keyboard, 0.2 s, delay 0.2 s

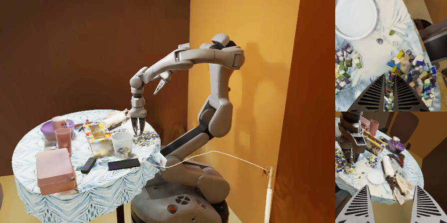R -123 574 2039, -74 62 -27, -59 -42 69, 119. L -179 784 1752, 0 100 0, 99 0 -11, 22. Camera 802, 0 34 94, 100 0 0

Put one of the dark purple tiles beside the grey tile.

L> d1 x6
